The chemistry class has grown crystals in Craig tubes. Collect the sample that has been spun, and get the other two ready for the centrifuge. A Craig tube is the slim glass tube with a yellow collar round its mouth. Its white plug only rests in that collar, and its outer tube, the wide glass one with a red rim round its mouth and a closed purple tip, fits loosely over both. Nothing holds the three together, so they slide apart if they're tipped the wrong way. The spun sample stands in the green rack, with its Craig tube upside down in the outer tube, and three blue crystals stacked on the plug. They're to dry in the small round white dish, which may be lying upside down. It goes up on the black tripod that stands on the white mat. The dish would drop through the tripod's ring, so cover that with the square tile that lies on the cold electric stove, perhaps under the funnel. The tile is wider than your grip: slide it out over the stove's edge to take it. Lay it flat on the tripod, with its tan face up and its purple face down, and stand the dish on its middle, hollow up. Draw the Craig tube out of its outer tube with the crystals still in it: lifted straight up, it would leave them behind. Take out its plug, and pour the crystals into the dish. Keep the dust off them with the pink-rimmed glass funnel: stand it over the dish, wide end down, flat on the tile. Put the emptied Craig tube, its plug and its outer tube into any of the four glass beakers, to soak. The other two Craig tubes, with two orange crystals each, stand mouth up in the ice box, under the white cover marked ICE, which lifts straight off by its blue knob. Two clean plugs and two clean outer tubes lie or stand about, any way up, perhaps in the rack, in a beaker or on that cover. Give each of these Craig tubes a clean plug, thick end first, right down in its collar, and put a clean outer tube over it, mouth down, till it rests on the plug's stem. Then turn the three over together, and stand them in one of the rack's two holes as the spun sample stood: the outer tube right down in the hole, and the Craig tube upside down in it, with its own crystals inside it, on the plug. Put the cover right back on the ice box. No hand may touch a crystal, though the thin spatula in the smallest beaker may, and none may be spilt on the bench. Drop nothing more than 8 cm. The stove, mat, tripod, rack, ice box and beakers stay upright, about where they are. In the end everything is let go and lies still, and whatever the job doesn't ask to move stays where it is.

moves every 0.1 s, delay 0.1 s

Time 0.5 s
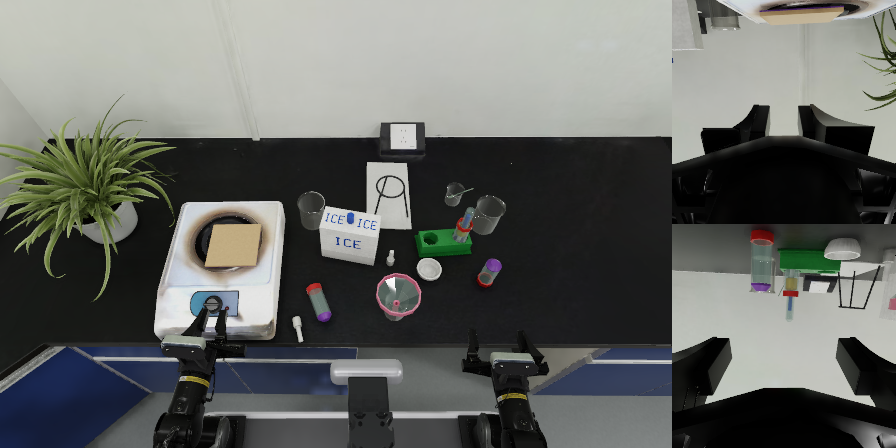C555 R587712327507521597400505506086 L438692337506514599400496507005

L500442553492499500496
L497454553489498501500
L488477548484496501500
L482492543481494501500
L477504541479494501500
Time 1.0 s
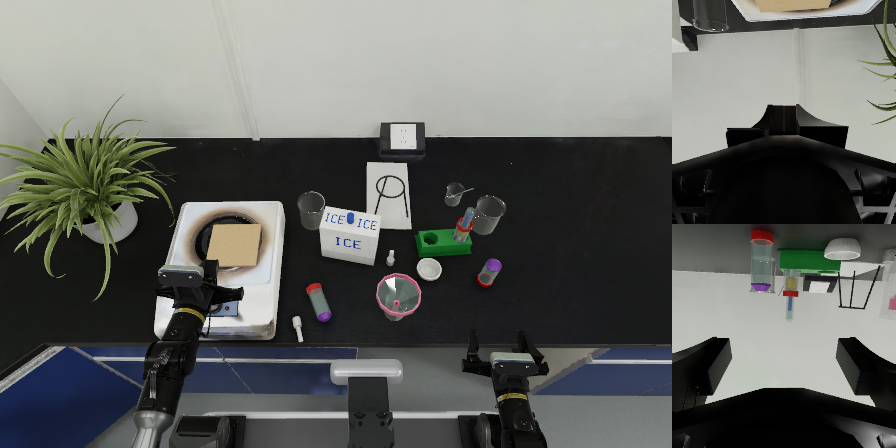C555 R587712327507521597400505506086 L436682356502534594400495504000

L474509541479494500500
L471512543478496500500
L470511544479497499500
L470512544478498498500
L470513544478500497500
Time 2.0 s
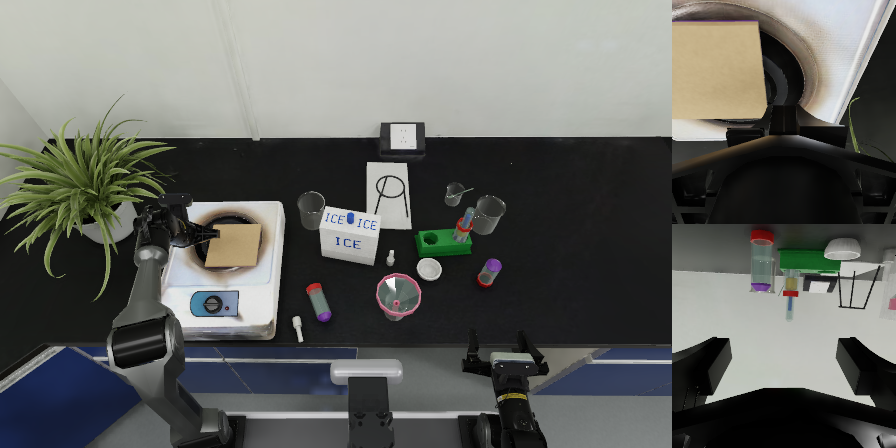C555 R587712327507521597400505506086 L411713390498589545400498499000

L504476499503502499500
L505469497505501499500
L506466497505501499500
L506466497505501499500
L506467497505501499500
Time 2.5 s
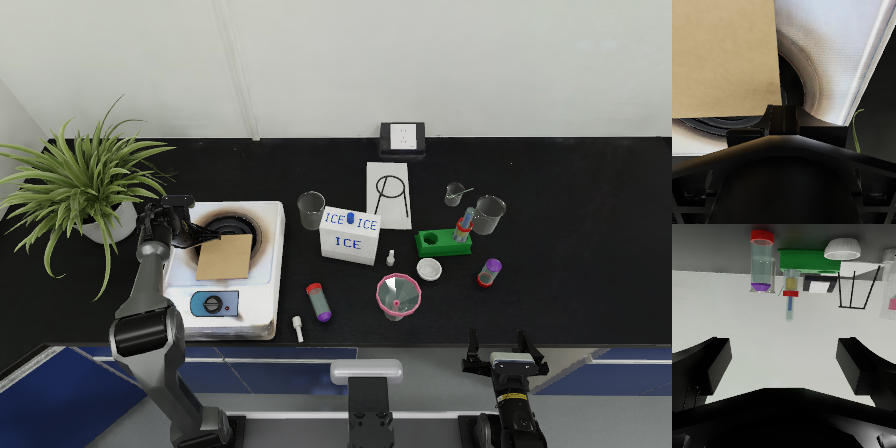C555 R587712327507521597400505506086 L411716391499591542400499501000

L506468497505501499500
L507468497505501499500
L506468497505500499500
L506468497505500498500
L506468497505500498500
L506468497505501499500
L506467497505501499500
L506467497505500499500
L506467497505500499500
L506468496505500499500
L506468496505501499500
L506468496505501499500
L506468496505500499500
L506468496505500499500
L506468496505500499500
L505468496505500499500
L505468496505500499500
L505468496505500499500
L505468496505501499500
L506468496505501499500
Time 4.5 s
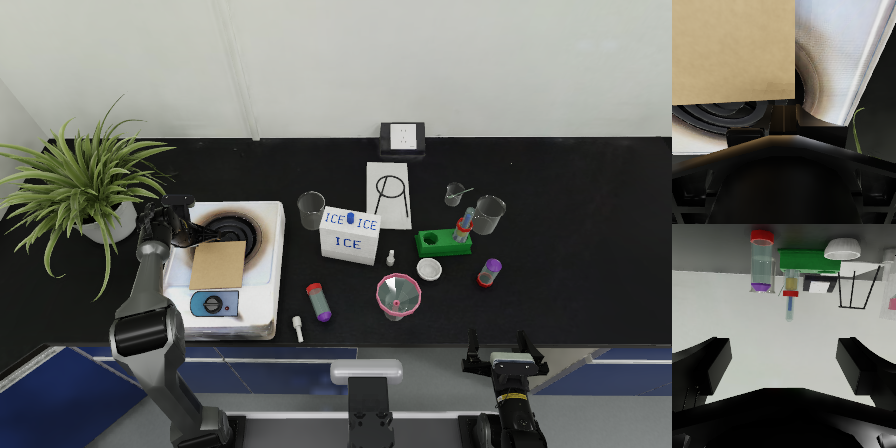C555 R587712327507521597400505506086 L411716391499591542400499501000

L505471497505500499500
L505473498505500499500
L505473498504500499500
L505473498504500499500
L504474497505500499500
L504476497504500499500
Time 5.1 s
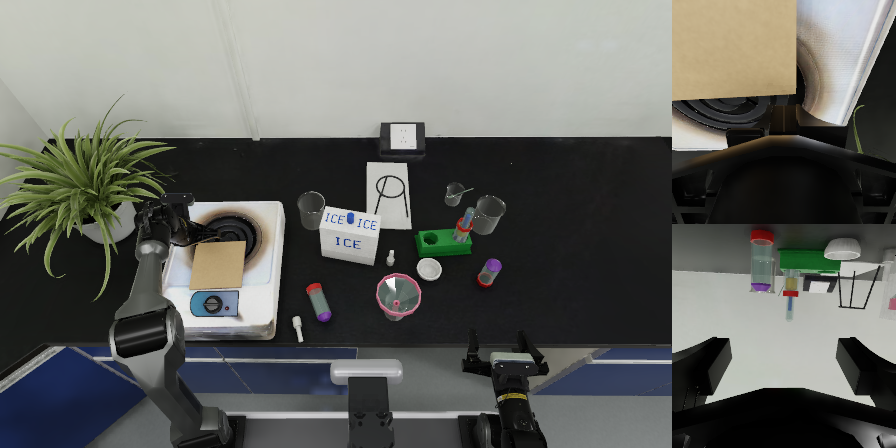C555 R587712327507521597400505506086 L411714391500591542400499501000

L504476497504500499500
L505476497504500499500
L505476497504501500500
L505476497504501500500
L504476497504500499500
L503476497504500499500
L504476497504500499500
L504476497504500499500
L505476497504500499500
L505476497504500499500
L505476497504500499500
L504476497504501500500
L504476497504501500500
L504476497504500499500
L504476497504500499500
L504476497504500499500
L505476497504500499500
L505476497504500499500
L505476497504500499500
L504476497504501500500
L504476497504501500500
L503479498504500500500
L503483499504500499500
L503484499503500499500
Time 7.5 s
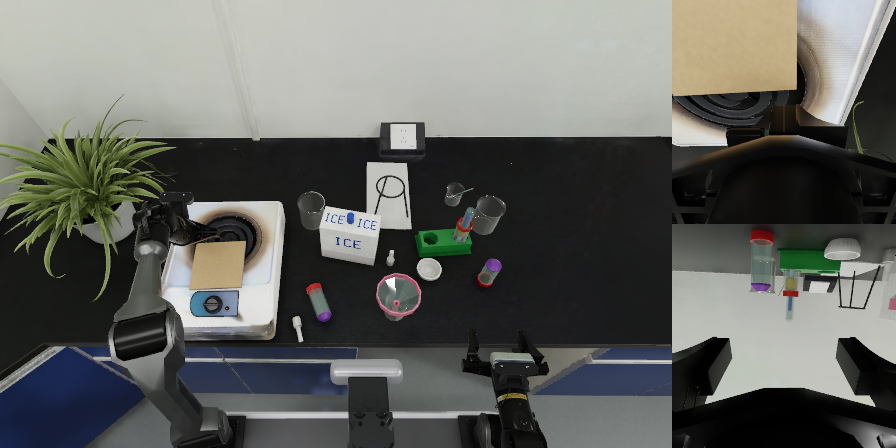C555 R587712327507521597400505506086 L412712391500590543400499501000

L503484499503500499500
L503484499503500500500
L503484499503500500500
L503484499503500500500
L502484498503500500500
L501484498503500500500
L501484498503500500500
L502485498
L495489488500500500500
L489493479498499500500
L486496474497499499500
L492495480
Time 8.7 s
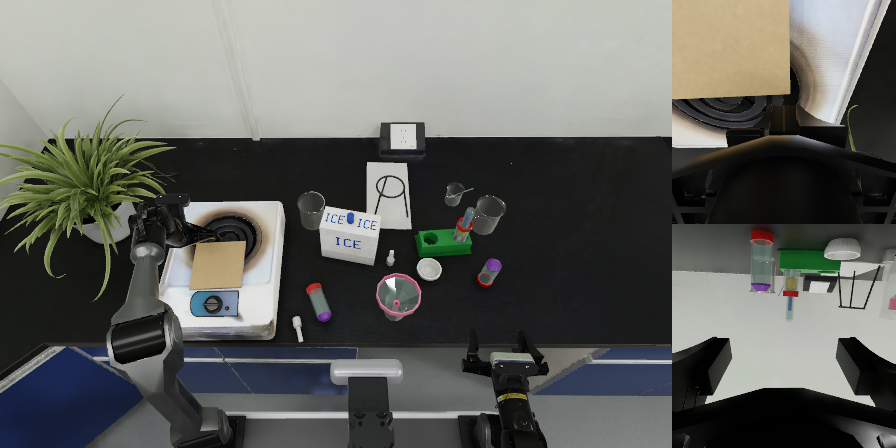C555 R587712327507521597400505506086 L409713388499591541400499500000

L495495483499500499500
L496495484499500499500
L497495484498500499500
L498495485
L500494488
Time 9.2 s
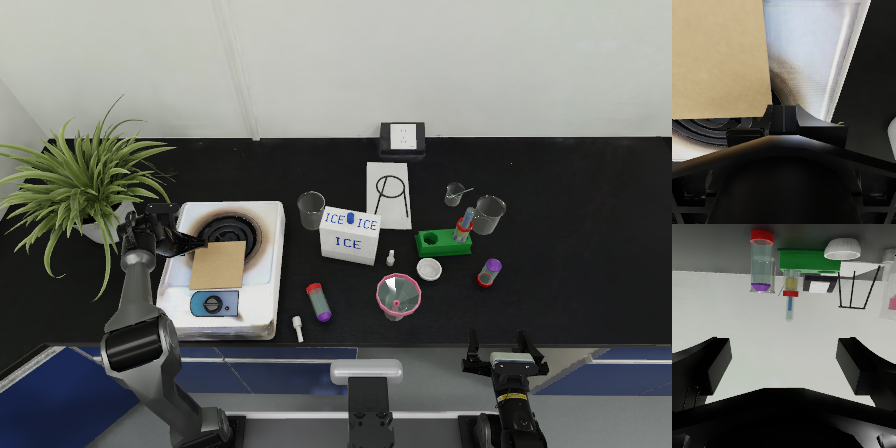C555 R587712327507521597400505506086 L405714382499592538400500498000

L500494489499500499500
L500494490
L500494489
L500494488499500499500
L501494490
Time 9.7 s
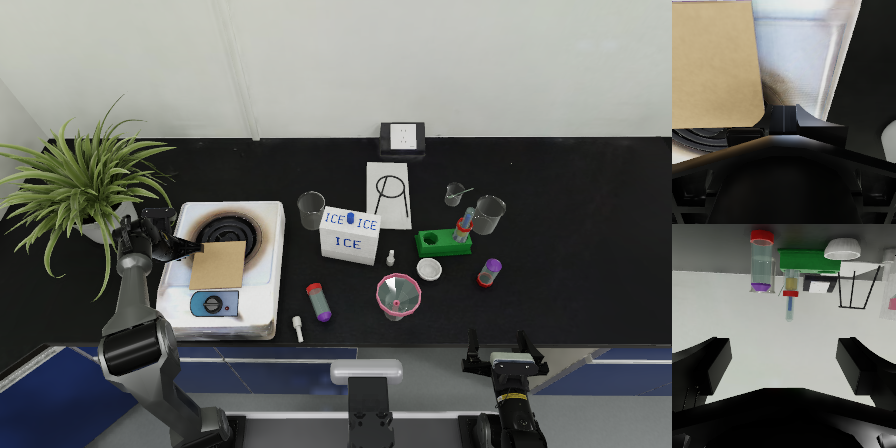C555 R587712327507521597400505506086 L403715379499593537400500498000

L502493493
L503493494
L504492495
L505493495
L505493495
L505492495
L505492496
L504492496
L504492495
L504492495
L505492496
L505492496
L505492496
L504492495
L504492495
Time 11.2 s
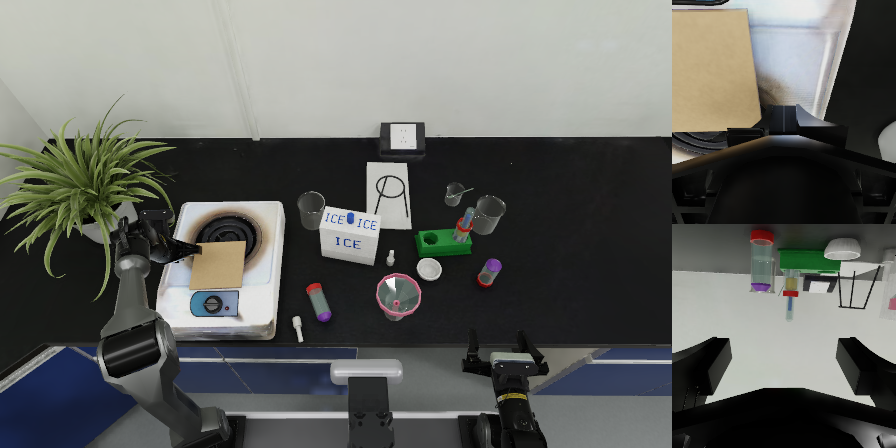C555 R587712327507521597400505506086 L402715378499593536400500497000

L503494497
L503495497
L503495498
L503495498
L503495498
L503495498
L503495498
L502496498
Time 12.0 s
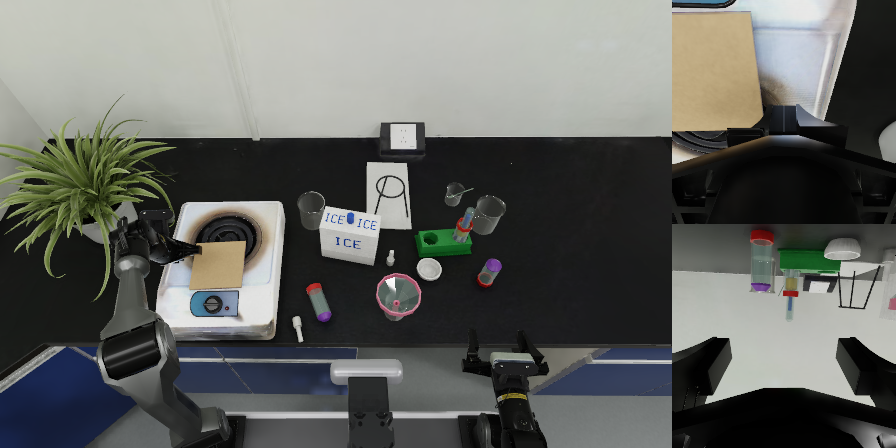C555 R587712327507521597400505506086 L403715377499593536400500497000

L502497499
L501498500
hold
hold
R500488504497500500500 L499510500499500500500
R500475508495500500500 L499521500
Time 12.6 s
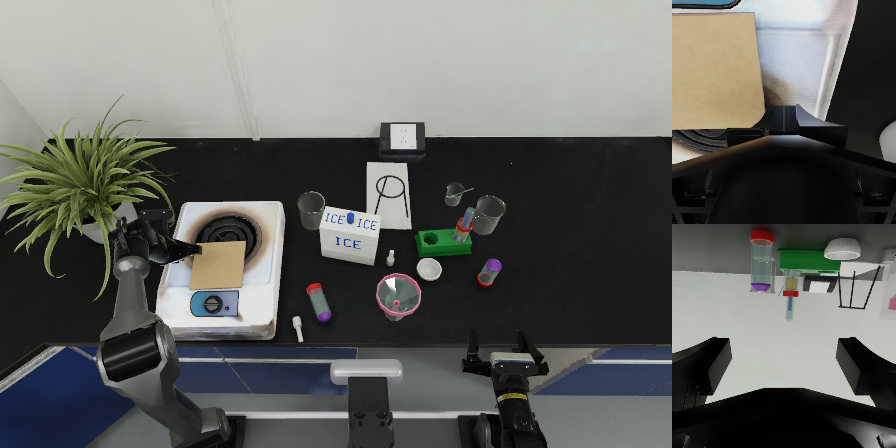C555 R587712328507522597400505506086 L403714377500593536400501498000

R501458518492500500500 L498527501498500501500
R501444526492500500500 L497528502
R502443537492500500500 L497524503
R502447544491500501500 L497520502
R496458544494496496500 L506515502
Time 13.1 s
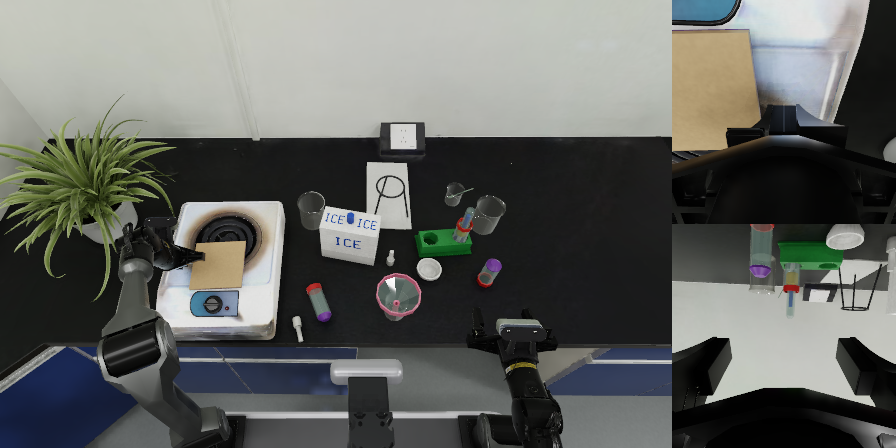C555 R587698336507536593400505506086 L403722376500594534400501497000

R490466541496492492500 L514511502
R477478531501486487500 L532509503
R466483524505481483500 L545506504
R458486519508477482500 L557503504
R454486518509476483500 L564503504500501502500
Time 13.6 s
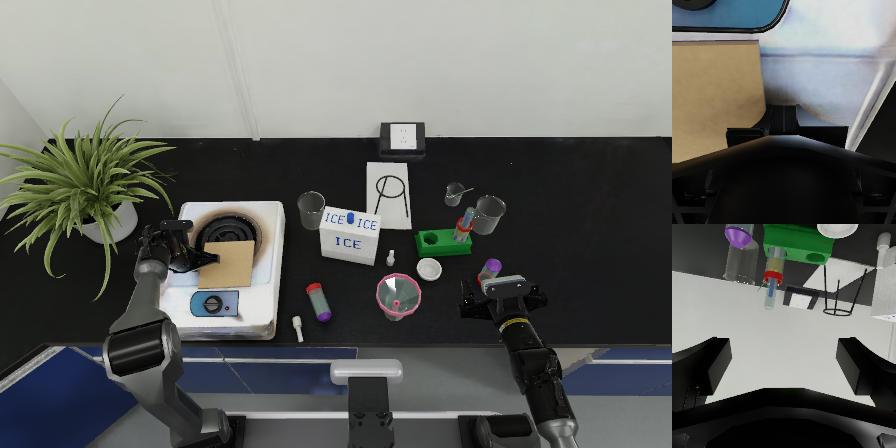C555 R580692349497542591402517489086 L413725377500594534400501498000

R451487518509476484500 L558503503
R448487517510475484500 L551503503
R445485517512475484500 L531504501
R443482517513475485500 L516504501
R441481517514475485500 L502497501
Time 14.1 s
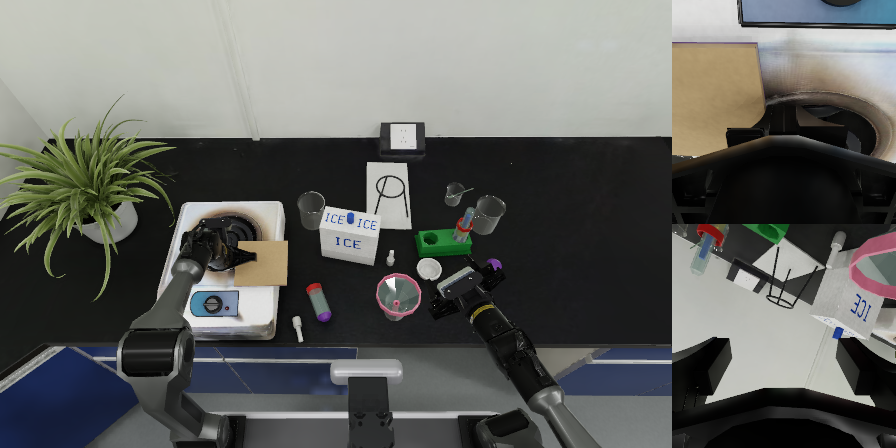C555 R557695357472541587420540456086 L434725378499594534400500498000

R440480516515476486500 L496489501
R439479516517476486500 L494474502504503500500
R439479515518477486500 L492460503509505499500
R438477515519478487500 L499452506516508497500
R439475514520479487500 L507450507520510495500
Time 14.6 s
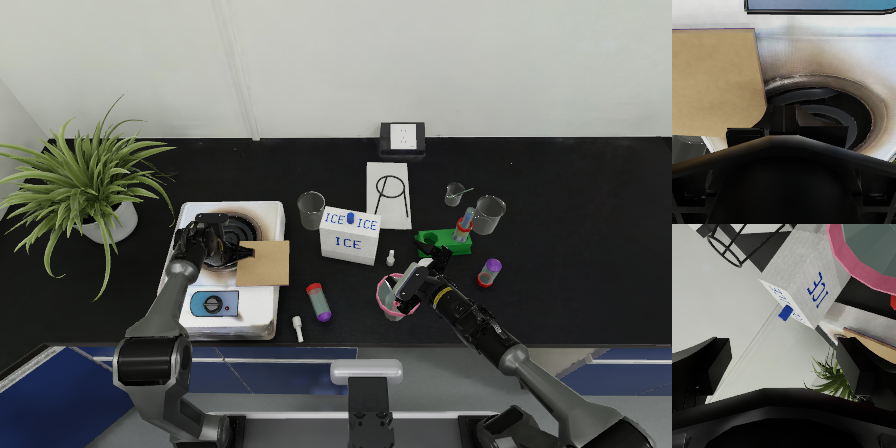C555 R535696363454538580446560440086 L433716378502592539400502500000

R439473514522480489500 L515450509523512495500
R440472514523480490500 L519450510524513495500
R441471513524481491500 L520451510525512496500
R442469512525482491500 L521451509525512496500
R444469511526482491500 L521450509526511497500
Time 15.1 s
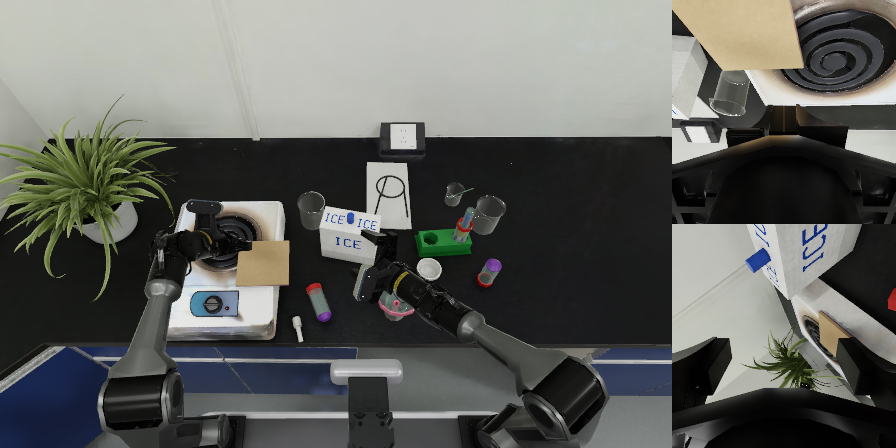C555 R511697370439534571479580443086 L440695379518576562402507520000

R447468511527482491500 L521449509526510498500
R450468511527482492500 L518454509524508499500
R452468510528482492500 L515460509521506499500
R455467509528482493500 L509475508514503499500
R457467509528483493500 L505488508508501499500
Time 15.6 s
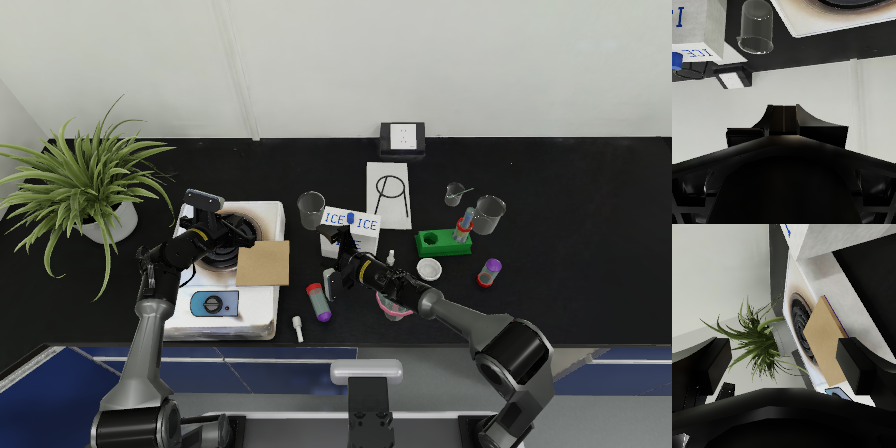C555 R490701377427530562509593465086 L447677380530554578407501535000

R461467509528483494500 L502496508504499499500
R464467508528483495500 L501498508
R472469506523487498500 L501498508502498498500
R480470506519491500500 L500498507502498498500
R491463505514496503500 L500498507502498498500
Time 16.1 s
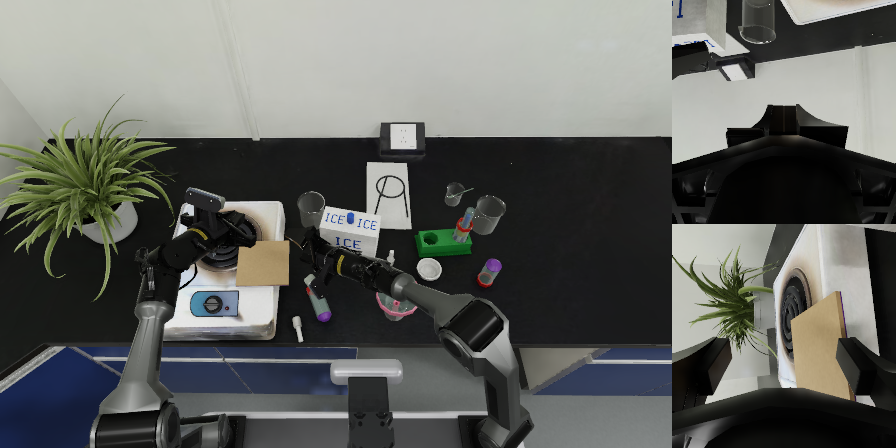C555 R474709381418528549528596493086 L448676380531552580407499537000

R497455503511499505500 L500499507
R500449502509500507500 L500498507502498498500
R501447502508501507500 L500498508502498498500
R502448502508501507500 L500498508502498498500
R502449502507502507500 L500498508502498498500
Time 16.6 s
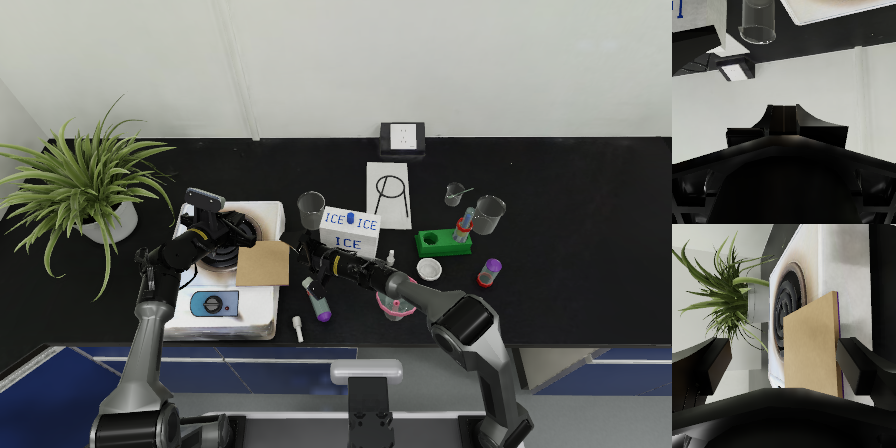C555 R472711381416528547531595499086 L448676380531552580407499537000

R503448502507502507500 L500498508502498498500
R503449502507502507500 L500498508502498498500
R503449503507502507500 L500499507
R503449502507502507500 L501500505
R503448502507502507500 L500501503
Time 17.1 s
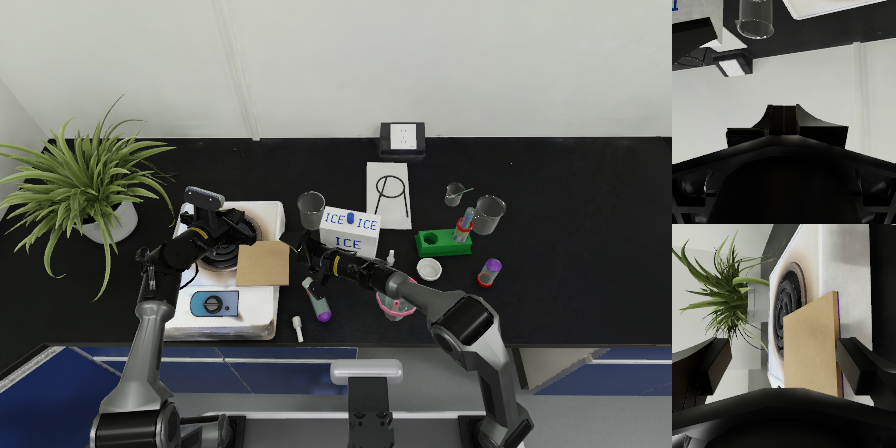C555 R472711381416528547531595499086 L448675381531550581407500536000

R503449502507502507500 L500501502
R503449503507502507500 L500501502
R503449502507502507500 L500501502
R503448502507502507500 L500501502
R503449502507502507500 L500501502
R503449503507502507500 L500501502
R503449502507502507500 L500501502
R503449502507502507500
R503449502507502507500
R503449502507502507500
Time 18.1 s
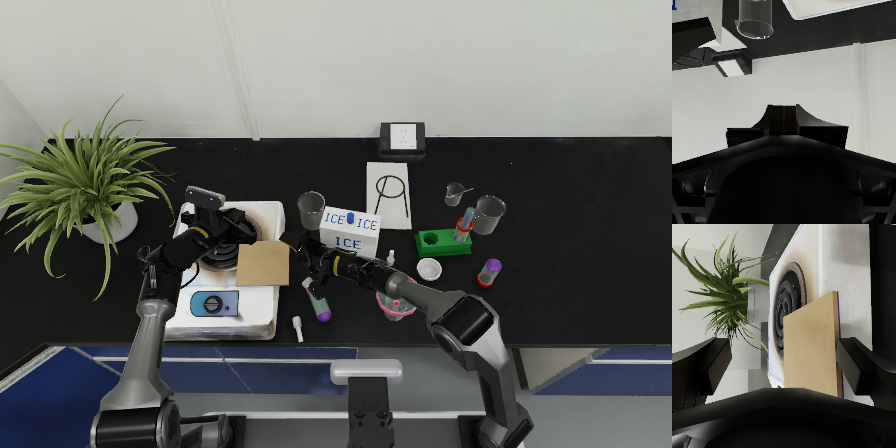C555 R472711381416528547531595499086 L448676382531550581406500535000

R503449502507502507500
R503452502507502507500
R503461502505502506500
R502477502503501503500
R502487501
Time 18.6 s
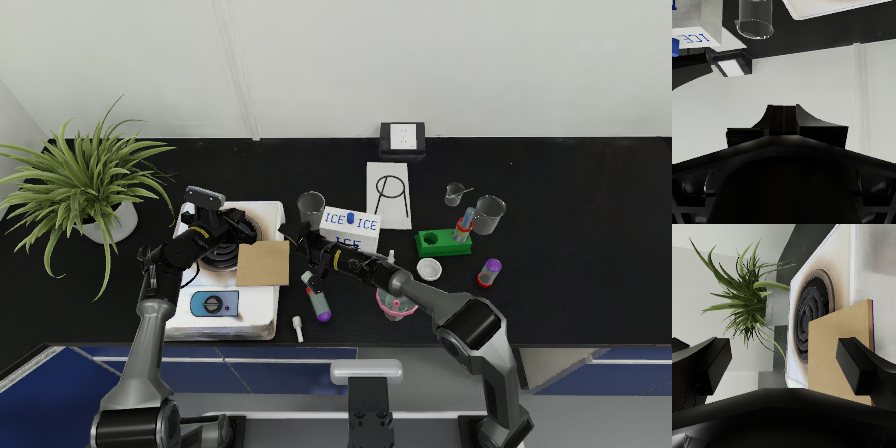C555 R472702382415521549526596503086 L448676382531550581406500535000

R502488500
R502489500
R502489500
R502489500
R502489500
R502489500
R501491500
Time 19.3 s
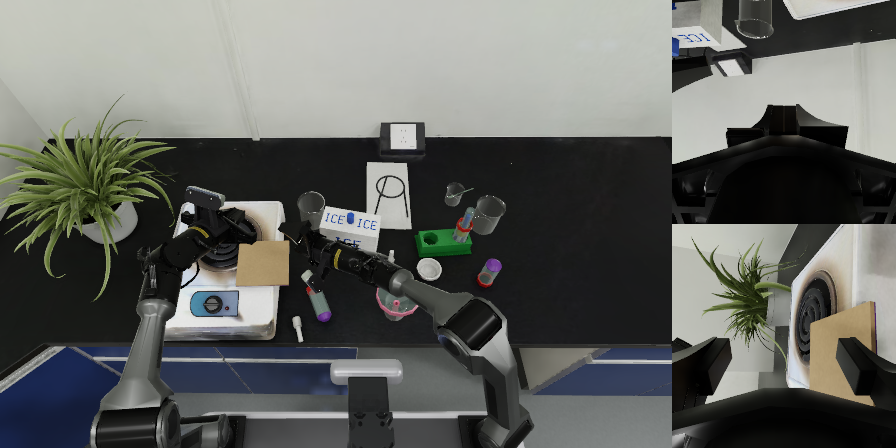C555 R472701382415521549526596504086 L448675382531550581406500535000

R501492500
R501492500
R501492500
R501492500
R501492500
R501492500
R501492500
R500507501500500500500
R498522502499498498500
R497532502498497497500
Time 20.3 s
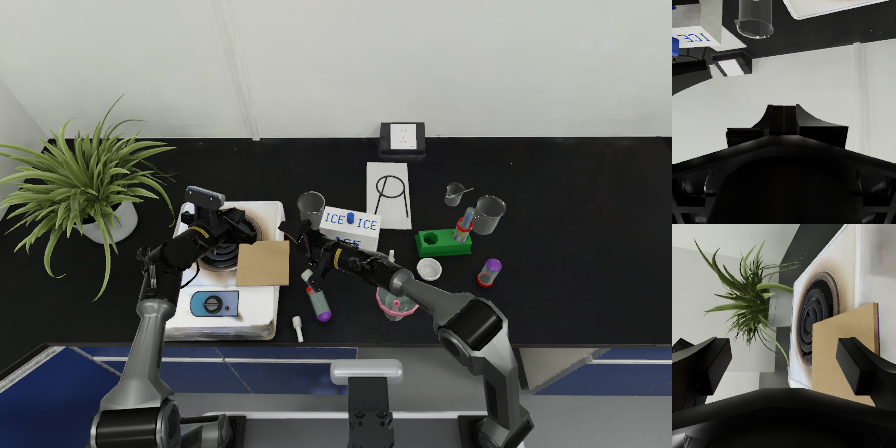C555 R472701382415521549526596504086 L448675382531550581406500535000

R497529502498498497500
R497527501499498497500
R497523500500497498500
R497522499499497498500
R497520500
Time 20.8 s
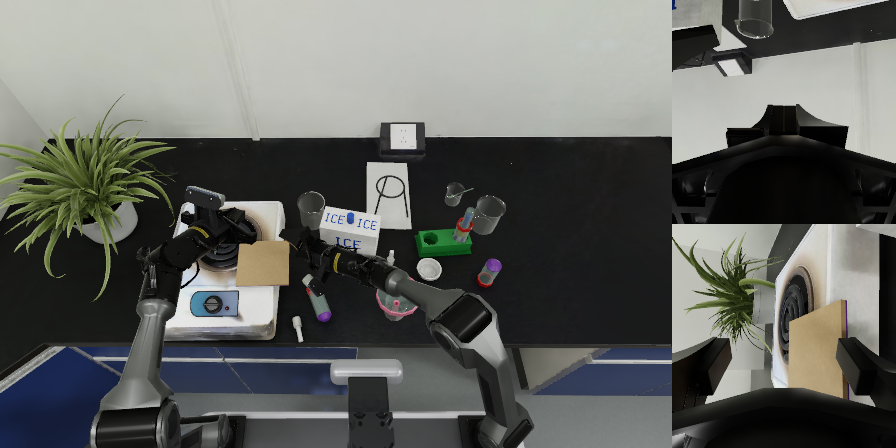C555 R472711383415525547530596502086 L448675382531550581406500535000

R498515499
R497512499
R498510499500498500500
R498511500
R498511500500498500500
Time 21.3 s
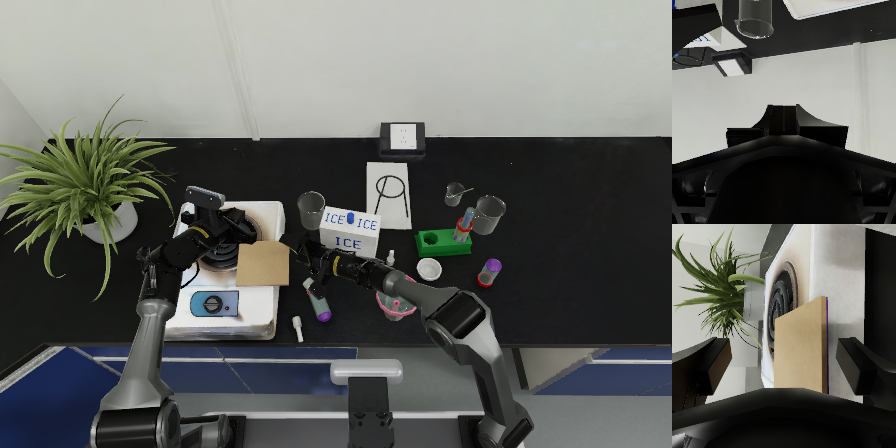C555 R471716383415527545531595501086 L448675382531550581406500535000

R498511500500498499500
R498507500
R498505499
R498503499
R499503499
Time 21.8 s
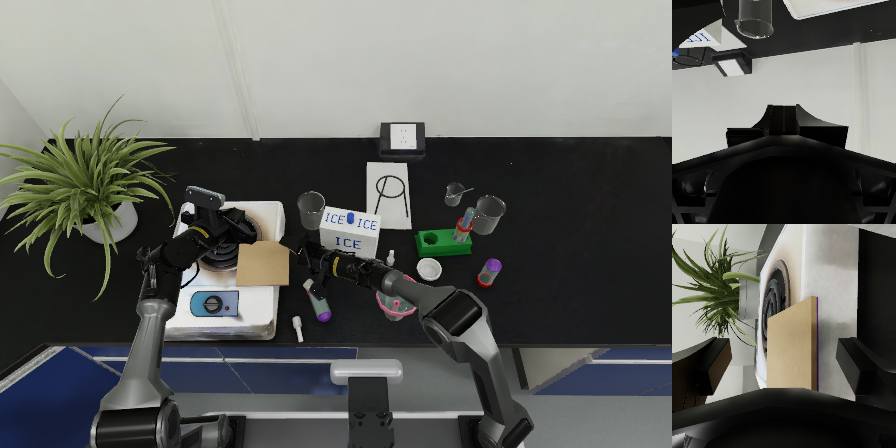C555 R471718384415528544532595502086 L448675382531550581406500535000

R499503499
R499503498
R499503498
R499503499
R499503499
R499503499
R499503498
R499503498
R499503499
R499503499
R499503498
R499503499
R499503499
R499503499
R499503499
R499503498
R499502499
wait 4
R497504499
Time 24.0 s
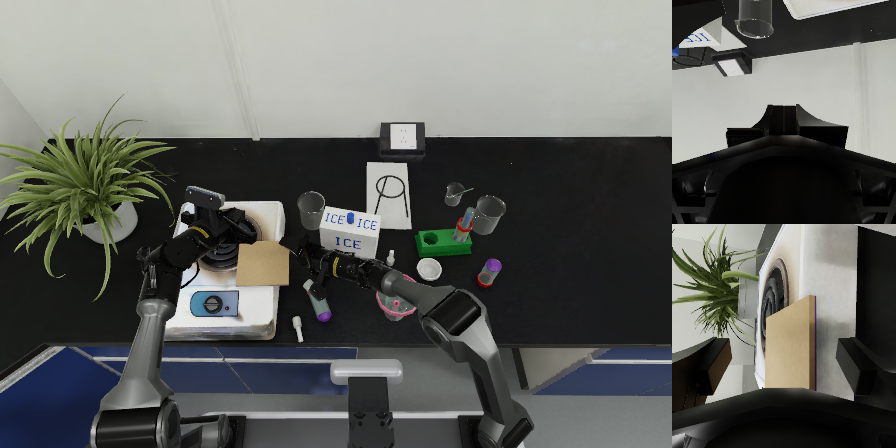C555 R471719384415528544532595502086 L448675382531550581406500535000

R495507500
R490510503500499500500
R484509505
R481507505
R481505504
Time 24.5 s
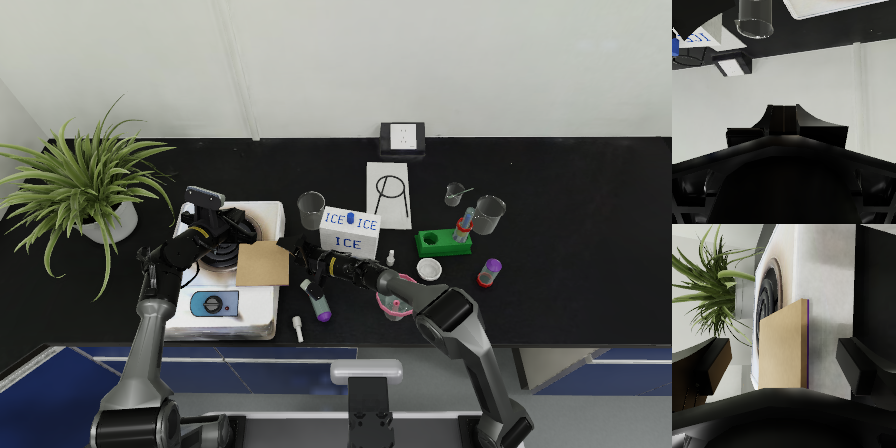C555 R468722385414528543532595502086 L448675382531550581406500535000

R484504504
R487503504
R492502502
R493501501
R492501501
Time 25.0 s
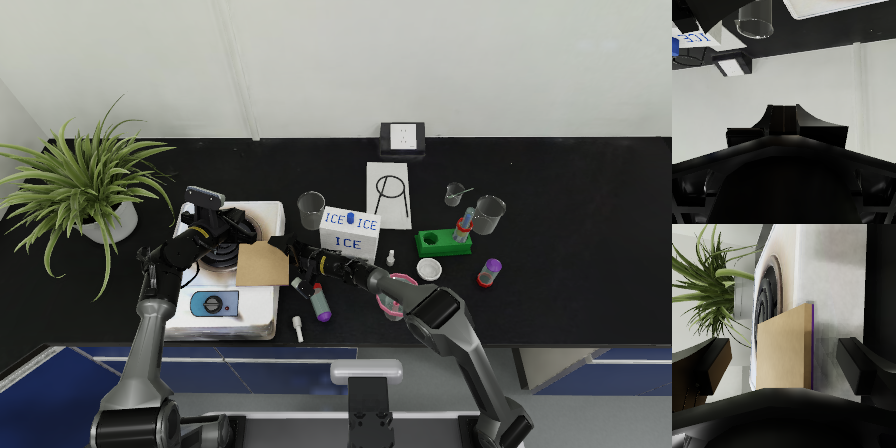C555 R463724388414528543531595502086 L448675382531550581406500535000

R491500502
R491500502
R493500501
R496499500
R498498499
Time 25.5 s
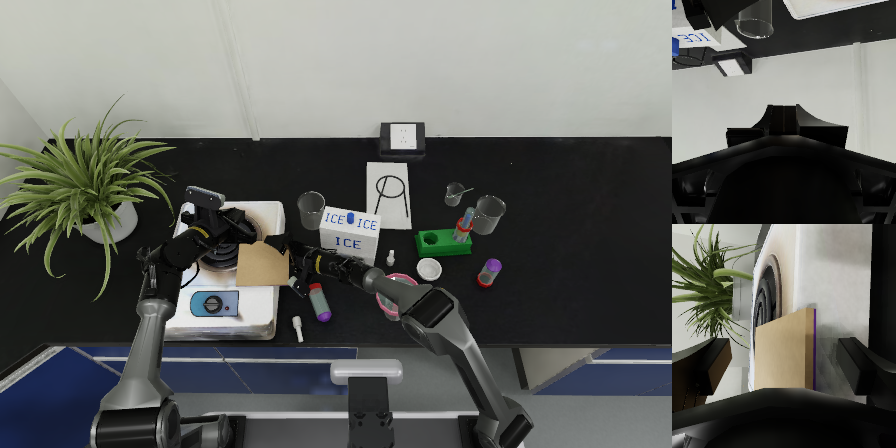C555 R460725389414528542532595502086 L448675382531550581406500535000

R498497499
R498497499
R498497499
R499497499
R499497499
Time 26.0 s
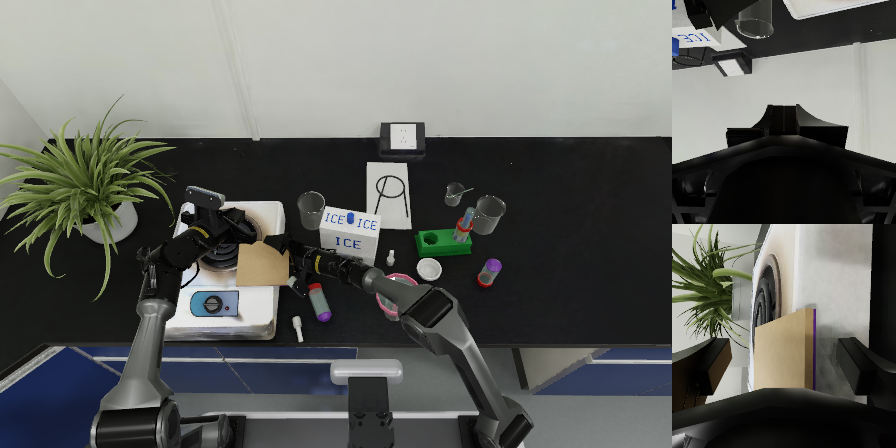C555 R460725389414528542532595502086 L448675382531550581406500535000

R499497499
R499497499
R499497499
R499497499
R499496499
R500496500
R500495500
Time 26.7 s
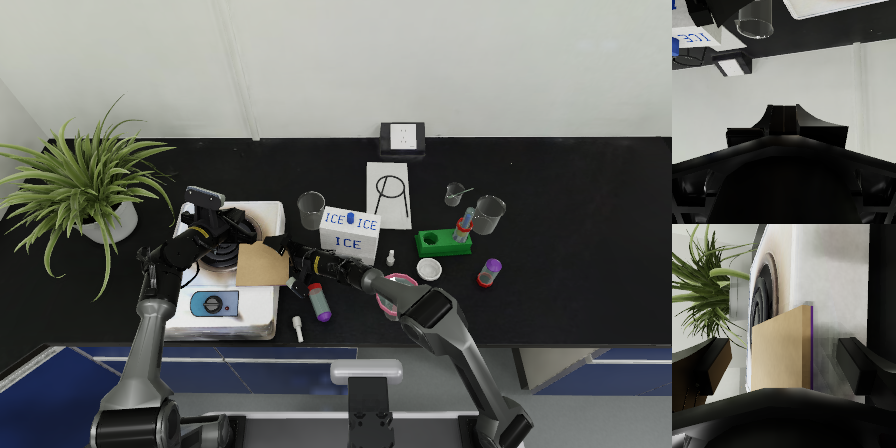C555 R459726389414529543533595501086 L448675382531550581406500535000

R500495500
R500495500
R500495500
R500495500
R500496500
R500496500
R500496500
R500497500
R500497500
R500497500
R500497500
R500497500
R500498500
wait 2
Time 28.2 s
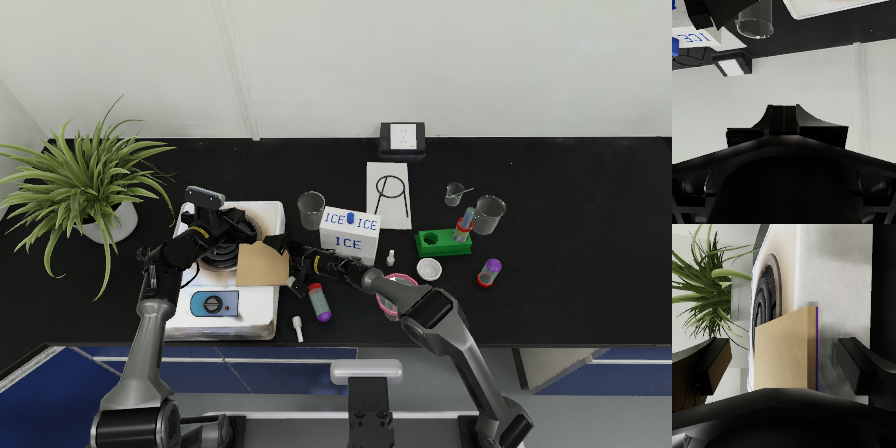C555 R459725389414529543532595502086 L448675382531550581406500535000

hold
R500495500
R501490500
R501485500500500499491
R501482501500500499491
R502482502500500498483
R502483502500501498487
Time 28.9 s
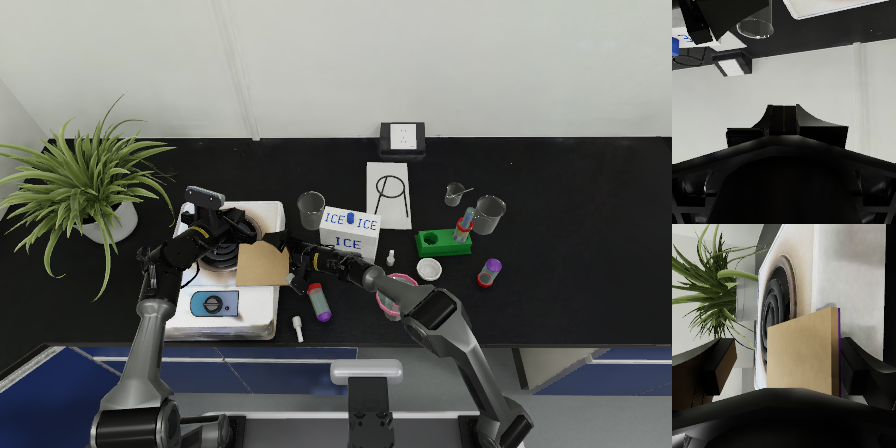C555 R459721389414529543533594501074 L448675382531550581406500535000

R502484502500501499476
R502484502501501500482
R501490502500501500460
R502496503500501500460
R502500503500501499467
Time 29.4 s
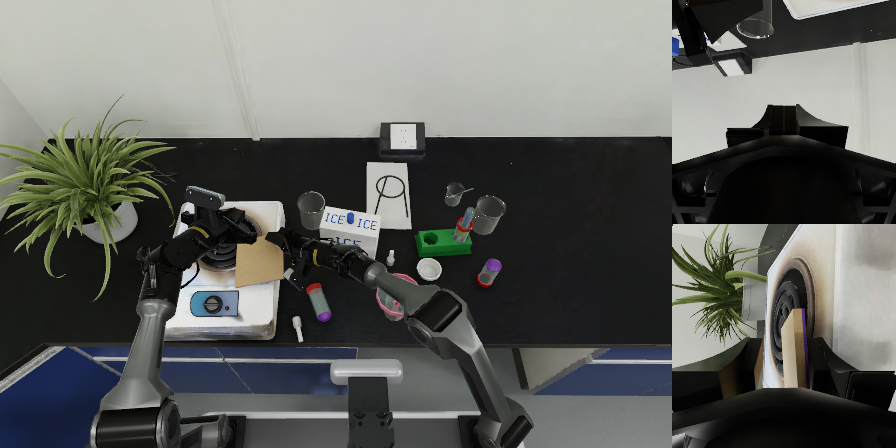C555 R459715388414530543533594501014 L448675382531550581406500535000

R502500503500501499486
R502500503500501499493
R502500504500501500493
R502499504500502500493
R502499504
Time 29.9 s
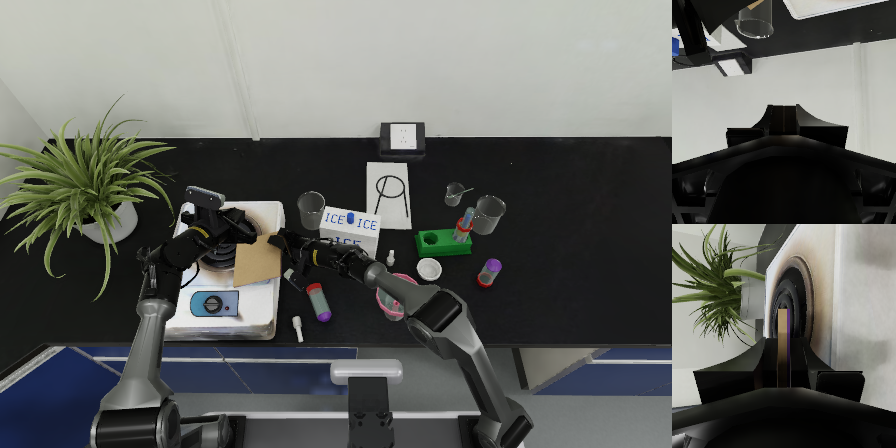C555 R460715388415530542534594502008 L448675382531550581406500535000

R502499504
R502499504
R502499504
R502499504
R502499504
R501498503
R501498502
R501499502
R501499501
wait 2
